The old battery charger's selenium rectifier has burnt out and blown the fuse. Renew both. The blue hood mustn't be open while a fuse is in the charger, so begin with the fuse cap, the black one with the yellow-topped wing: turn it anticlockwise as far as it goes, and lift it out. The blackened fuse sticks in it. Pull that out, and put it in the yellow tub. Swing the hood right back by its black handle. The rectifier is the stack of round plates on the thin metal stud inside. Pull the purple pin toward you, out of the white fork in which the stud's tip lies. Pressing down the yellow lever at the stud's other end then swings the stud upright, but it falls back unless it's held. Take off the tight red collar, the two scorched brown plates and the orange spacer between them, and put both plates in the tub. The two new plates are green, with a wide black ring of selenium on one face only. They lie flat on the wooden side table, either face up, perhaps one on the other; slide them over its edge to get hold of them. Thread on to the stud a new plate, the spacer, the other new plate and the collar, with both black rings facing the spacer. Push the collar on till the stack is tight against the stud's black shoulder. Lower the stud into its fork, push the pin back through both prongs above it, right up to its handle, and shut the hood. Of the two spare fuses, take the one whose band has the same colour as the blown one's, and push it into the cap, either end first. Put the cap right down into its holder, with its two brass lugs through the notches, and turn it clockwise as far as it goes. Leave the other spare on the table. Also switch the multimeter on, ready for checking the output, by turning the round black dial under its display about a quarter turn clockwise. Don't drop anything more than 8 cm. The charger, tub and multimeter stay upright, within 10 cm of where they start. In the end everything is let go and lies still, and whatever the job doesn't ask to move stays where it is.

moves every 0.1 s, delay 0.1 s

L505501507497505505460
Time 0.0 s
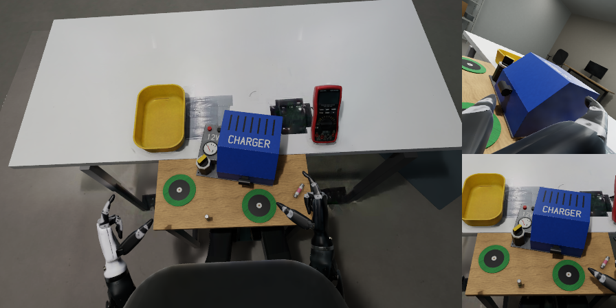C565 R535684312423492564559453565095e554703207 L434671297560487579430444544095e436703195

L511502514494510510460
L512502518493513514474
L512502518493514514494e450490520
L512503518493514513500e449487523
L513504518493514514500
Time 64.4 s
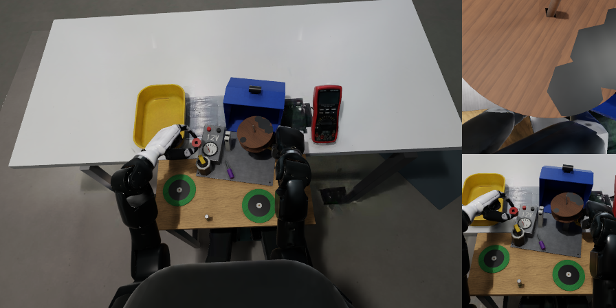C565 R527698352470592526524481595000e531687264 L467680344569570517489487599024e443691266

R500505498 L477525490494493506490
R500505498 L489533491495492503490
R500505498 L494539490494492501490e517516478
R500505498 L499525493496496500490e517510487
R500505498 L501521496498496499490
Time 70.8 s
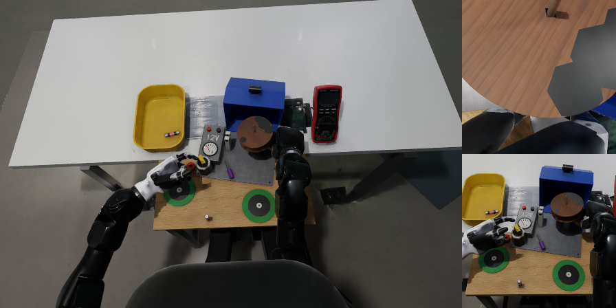C565 R527698352470592526524481595000e531687264 L471668323589455496524542588040e404687247

R500505498 L520492498486494488500e508507496
R500505498 L521492498486494488500e511508498
R500505498 L520493502485494489500
R500505498 L521493502484495489500
R500505498 L520495504483496489500
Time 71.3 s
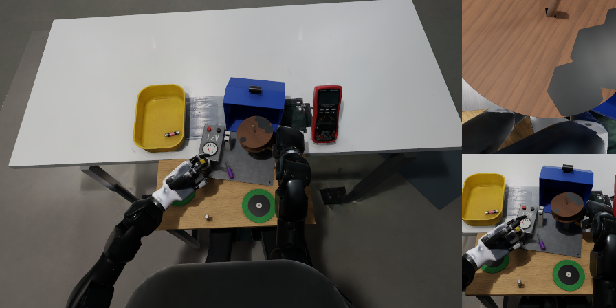C565 R527698352470592526524481595000e531687264 L480664324578441521524559577040e408691246

R500505498 L519497505482497490500e511501511
R500505498 L518501507482498493500e503494517
R500505498 L518501508482499496500
R500505498 L516506512482500498500
R500505498 L516507513482501498500e502487526
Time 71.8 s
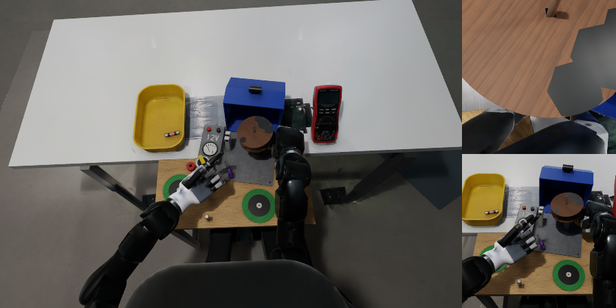C565 R527698352470592526524481595000e531687264 L488665328568442545529578555040e414691251

R500505498 L513511515481502501500e495480530
R500505498 L510515516481503505500
R500505498 L506516518482502506500
R500505498 L506514516483502506500
R500505498 L504508511489502504500e491475524
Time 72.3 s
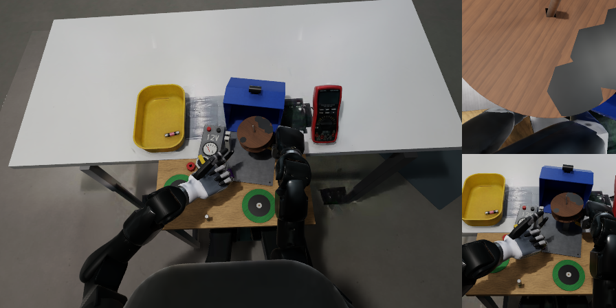C565 R527698352470592526524481595000e531687264 L494672334571463559528593524040e415684263

R500505498 L504506510491502504500e489471524
R500505498 L503508509490502505500
R500505498 L503508510490501505500
R500505498 L503504506494500503500e496480516
R499505498 L503504505496500502500e494480514
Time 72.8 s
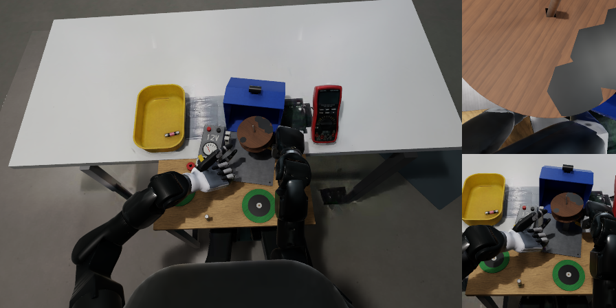C565 R527698352470592526524481595000e531687264 L497676338575478563524597505040e414675272

R500505498 L503503505497501503500
R500505498 L503503506497500502500
R500505498 L504503505497500501500
R500505498 L504506504497501501500e499485510
R500505498 L504504502e497484510
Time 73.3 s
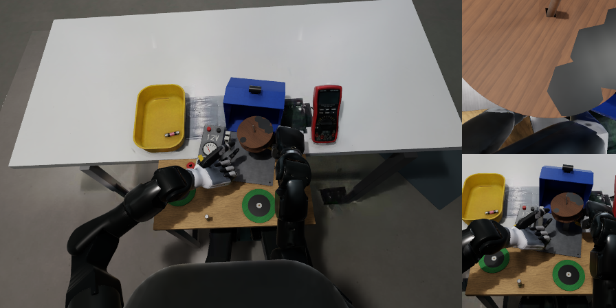C565 R527698352470592526524481595000e531687264 L499678340576484563521598500040e414670277

R500505498 L500500503
R500505498 L497499504
R500505498 L499500502
R500505498
R500505498
R500505498
R500505498
R500505498
R500505498
R500505498
R500505498
R500505498
R500505498
R500505498 L505499503499500501475
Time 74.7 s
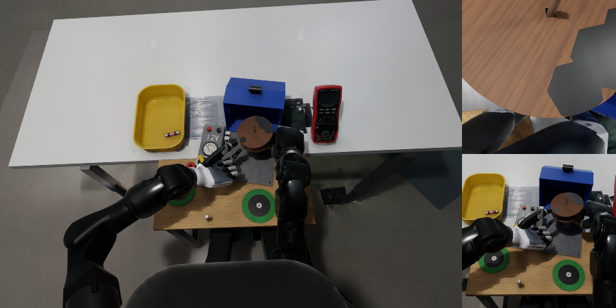C565 R527698352470592526524481595000e531687264 L500679340577485562521598499040e413666279

R500505498 L509499506499500501475
R500505498 L510498507500500501487
R500505498 L509500503
R500505498 L507500503e504493506
R500505498 L506500504e503492507
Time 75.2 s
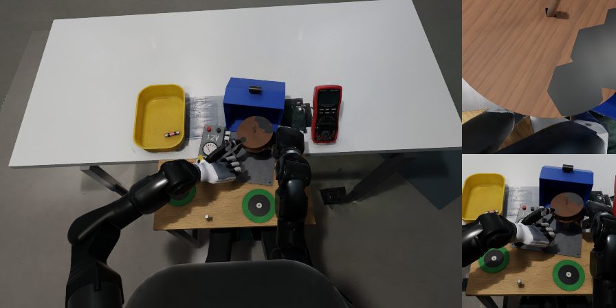C565 R527698352470592526524481595000e531687264 L502678343576486563520598498019e416665282

R500505498 L507498505
R500505498 L507498505
R500505498 L508499504
R500505498 L507499502
R500505498 L504499500
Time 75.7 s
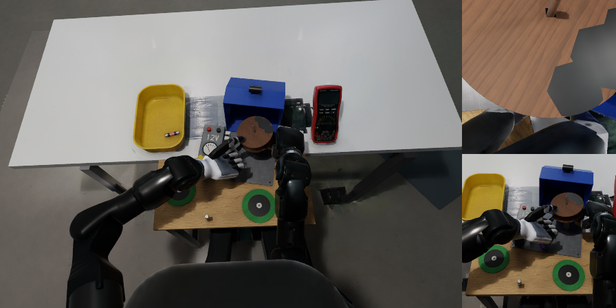C565 R527698352470592526524481595000e531687264 L504678346576486564519598498019e418663284

R500505498 L504499498
R500505498 L503500498
R500505498 L503500498
R499505498 L503500498
R500505498 L503500498
R500505498
R500505498
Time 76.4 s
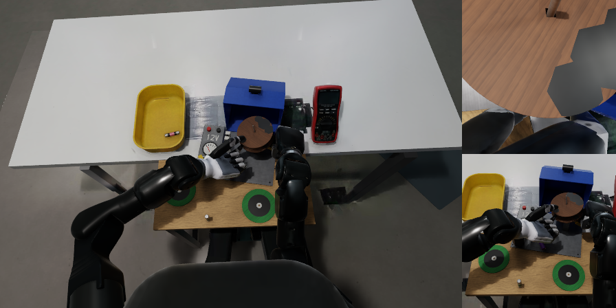C565 R527698352470592526524481595000e531687264 L505678346576486563519598498019e418663284

R500505498
R500505498
R500505498
R500505498
R500505498
R500505498 L499500500500500500482
R500505498 L499500500500500500482
R500505498
R500505498
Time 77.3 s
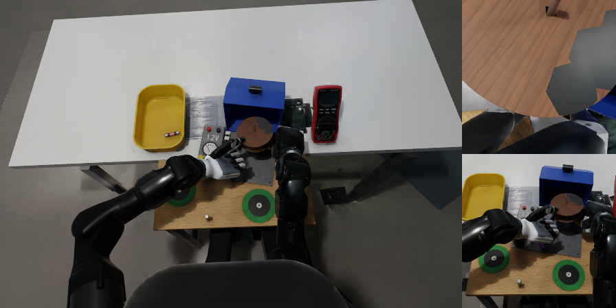C565 R527698352470592526524481595000e531687264 L505678346576486563520598498002e418663284

R500505498
R500505498
R500505498
R500505498
R500505498 L498492501
R500505498 L496483502
R499505498 L497476501
R500505498 L495471502
R500505498 L495472502
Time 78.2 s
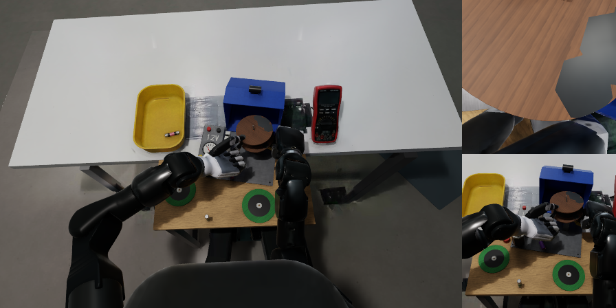C565 R527698352470592526524481595000e531687264 L504673346577487563520598497002e418660285

R500505498 L496476502
R500505498 L498484502
R500505498 L498492502
R500505498 L498499502
R500505498 L498500501
